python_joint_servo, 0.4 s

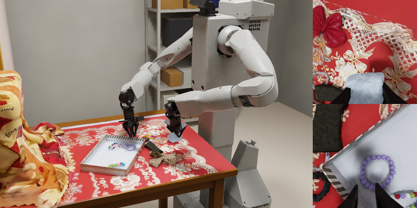R joints -48 -25 70 85 14 -28 71, 548 55 71, -6 31 -95, 93 37 6, 23. L joints 49 69 -82 -117 -13 -27 63, 347 199 108, -27 -35 -90, -36 90 -25, 31. Camera 1008 1700 875, -32 -88 -34, -94 34 0
right.servo_j([-0.841, -0.445, 1.230, 1.476, 0.248, -0.484, 1.233])
right.gripper.move(0.023)
left.servo_j([0.860, 1.202, -1.423, -2.042, -0.221, -0.476, 1.096])
left.gripper.move(0.031)

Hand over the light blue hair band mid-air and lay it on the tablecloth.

right.servo_j([-0.745, -0.516, 1.109, 1.560, 0.115, -0.445, 1.178])
right.gripper.move(0.080)
left.servo_j([0.864, 1.163, -1.400, -1.915, 0.069, -0.539, 1.072])
left.gripper.move(0.000)
